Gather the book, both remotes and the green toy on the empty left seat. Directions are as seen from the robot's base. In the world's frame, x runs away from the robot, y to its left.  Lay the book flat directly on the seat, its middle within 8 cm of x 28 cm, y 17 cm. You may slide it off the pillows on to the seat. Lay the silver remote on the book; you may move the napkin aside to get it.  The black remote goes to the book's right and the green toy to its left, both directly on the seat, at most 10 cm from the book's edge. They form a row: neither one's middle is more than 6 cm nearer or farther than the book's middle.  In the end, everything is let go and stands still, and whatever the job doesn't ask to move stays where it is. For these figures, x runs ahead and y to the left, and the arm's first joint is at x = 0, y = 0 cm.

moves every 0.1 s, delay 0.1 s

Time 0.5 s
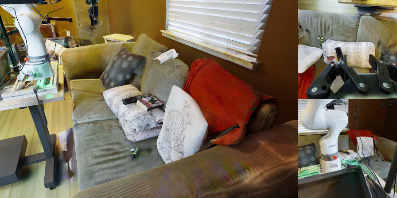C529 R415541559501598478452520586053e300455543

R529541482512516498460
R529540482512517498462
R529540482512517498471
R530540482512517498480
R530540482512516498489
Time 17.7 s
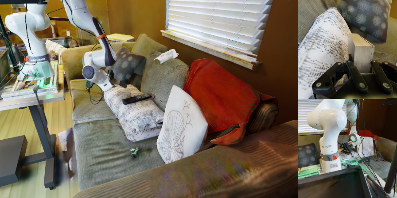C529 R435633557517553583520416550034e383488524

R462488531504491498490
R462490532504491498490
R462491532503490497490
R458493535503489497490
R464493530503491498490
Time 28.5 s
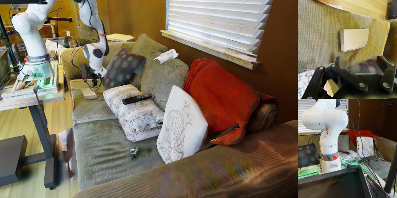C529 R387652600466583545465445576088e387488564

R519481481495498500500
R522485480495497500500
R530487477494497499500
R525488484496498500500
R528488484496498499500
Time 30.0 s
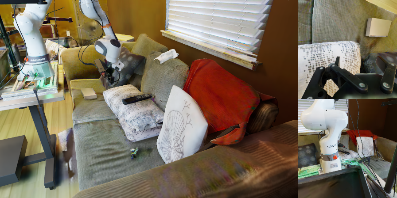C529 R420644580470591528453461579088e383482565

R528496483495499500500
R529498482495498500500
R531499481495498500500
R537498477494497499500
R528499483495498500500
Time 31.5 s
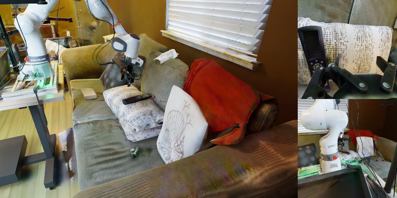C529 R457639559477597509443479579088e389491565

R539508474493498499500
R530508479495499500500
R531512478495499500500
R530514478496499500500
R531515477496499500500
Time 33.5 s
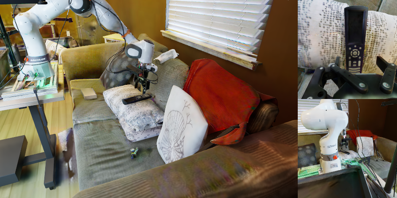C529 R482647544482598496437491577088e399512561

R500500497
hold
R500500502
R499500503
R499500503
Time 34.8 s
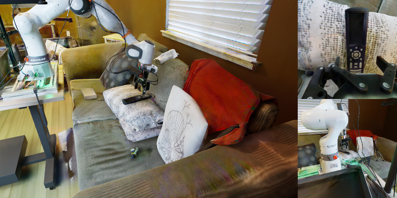C529 R481649544480598496438490578088e400514561

R496529499
R499529498
R502524498
R504520498
R506515498500499497500
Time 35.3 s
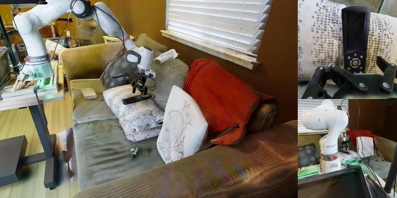C529 R478658543478598496438489578088e400518560

R507511498500500497500
R507508498500500497500
R507505499500499497500
R507504499499499497460
R507504500499499497460
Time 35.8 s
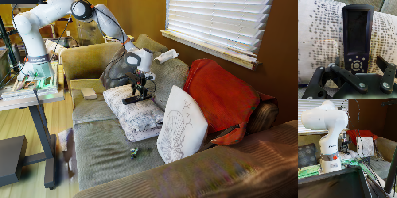C529 R478660543478598496438489578087e401520560

R506504499499499497460
R505504499499499498460
R503503499500499499460
R501501500500500499460
R501501500500500499460
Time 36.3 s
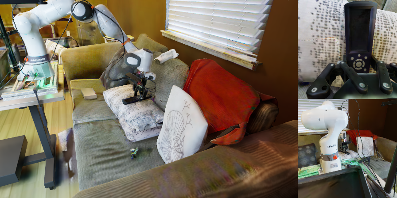C529 R479661543480598496437491577058e401521560

R501500500500500499460
hold
hold
hold
hold
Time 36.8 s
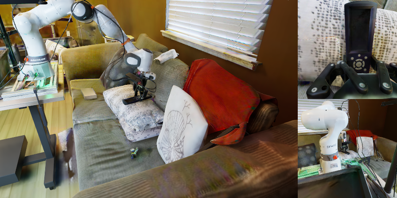C529 R480661543481598496437491577058e401520560

R497490499
R495479497
R492462495
R488446493
R487450494
R486461496
R484474499500499503490
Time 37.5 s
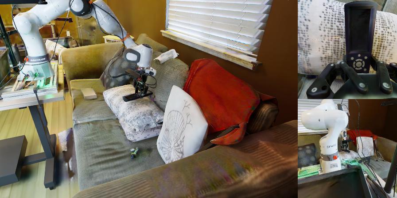C529 R481652541484599496438493578058e400515560

R484485499500498504490
R485489499499498504490
R487489499499498503490
R490488500500499503490
R493489500
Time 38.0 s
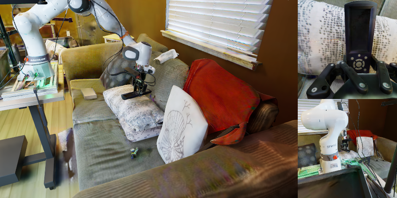C529 R478649541482598495437492577058e398510560

R496492500
R498496499
hold
R500503500
R501503500
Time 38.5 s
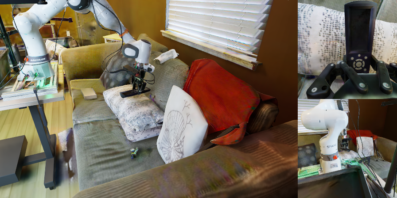C529 R477646541481598496437491577058e398508560

R502503500
R502503500
R502502500
R502502500
R502502500
R502502500
R502502500
R502502500
R503502500
R503502500
R503501500
R502501500
hold
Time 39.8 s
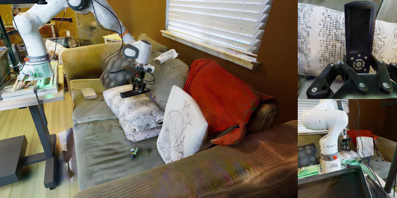C529 R477647541481598496437491577058e398508560

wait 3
R488499507
R476499513500501500490
R464499520499502499490
R455496526499503498490
R449492529499504498490
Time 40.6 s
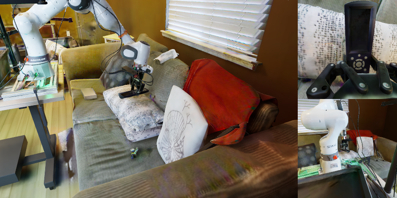C529 R472650544480598495437491577058e397506562

R458489523500504498490
R457487522500504498490
R456487522500504498490
R451488524500505497490
R460489520500505497490
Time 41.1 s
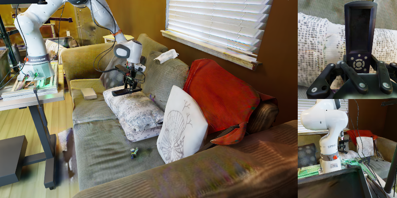C529 R460649551480598495438491578058e393499566

R458488521500505497490
R456488522500505497490
R451488525500505497490
R460489520500505498490
R458489521500505498490
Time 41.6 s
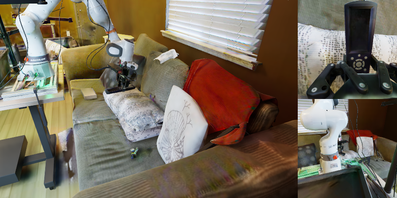C529 R445649559480598494439492579058e388492570

R457489521500505497490
R452489523500505497490
R460489518500505497490
R459488519500505497490
R458488519500505497490
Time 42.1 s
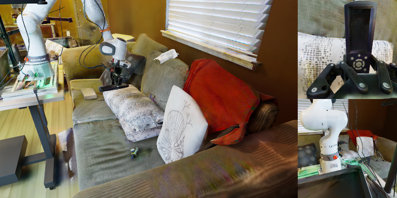C529 R434649566480598494441493580058e384488574

R453489522500506497490
R461489517500505497490
R459489517500505497490
R458488518500505497490
R453489520500505497490
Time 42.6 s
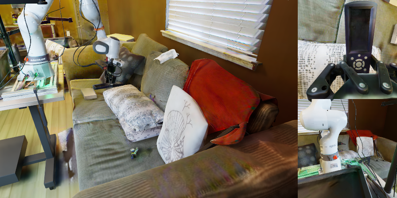C529 R421648574480598495443493582058e380483577

R462489515500505497490
R460489516499505497490
R459488516499505497490
R454489519499505497490
R463489514500505497490
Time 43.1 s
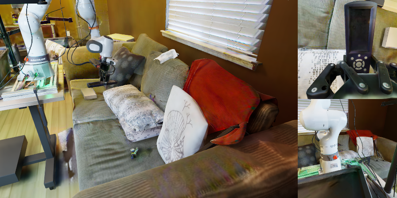C529 R408648581480598495444493583058e375480580

R461489514499505497490
R460489514499505497490
R455489516499505497490
R463489512499504497490
R462492512499504496490
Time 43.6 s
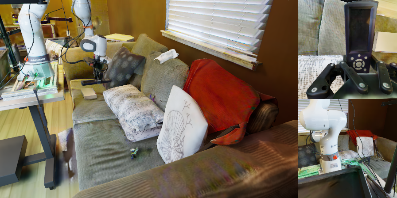C529 R396648588480598495446494584058e372478583

R461494512499505496490
R456497513499506496490
R465496507499505497490
R468506504498504497490
R470517501498505497490
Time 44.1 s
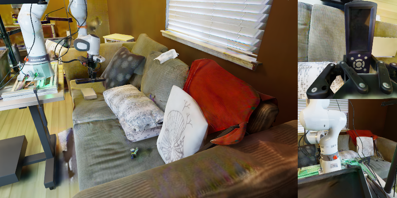C529 R384648596481598496448494585058e370479586

R469527501498505497490
R473538496498505497490
R479546491498505498490
R487551488498505498490
R494539489498505498490
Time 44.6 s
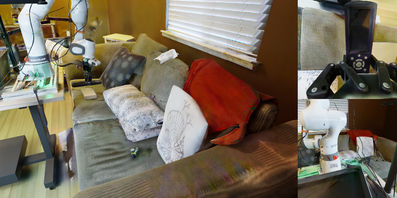C529 R374660597482598495450495586058e376489590

R498541490499504498490
R499542490499503498490
R499546490499502498490
R498536490
R498539489
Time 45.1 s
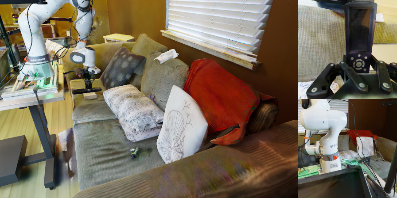C529 R373673596482598495452496588058e385504592

R499538489
R500537489500501498490
R500530488
R501526488
R501522489
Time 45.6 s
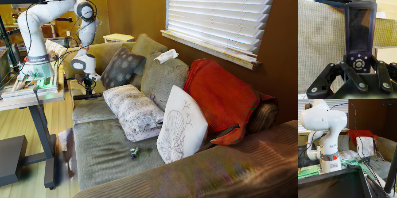C529 R372686595482598495453495588058e389518592

R501519491
R501516491498500497490
R501513490498500497490
R501510490498500497490
R501508489498499497490
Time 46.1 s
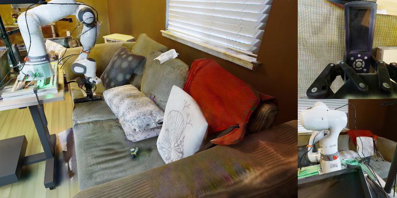C529 R373693595482598496454495589058e391525591

R501508489498499498490
R500506489498499498490
R500505489498499498490
R499504489498499498490
R499502489498499498490
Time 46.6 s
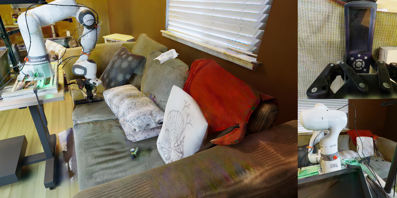C529 R373696595482598496455495589058e391528591

R499501489498499498490
R499501489498499498490
R499501489498499498490
R499501489498499498490
R499501489498499498490
R499501489498499498490
R499501490
R499501490
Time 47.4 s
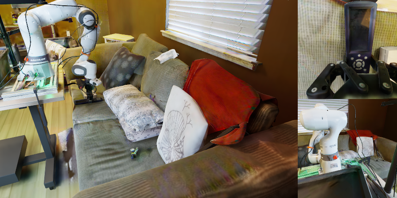C529 R373696595483598496454496589058e391528591

R499501491
R498501492
R498501494
R498501494
R498501495
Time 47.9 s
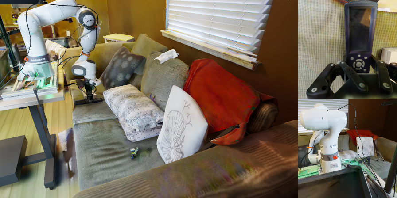C529 R373696594484599495454497589058e391529592

R498501495
R498500495499500500520
R498500495499500500520
R498499495499500500520
R498498498500500500514
R499482504501500500505
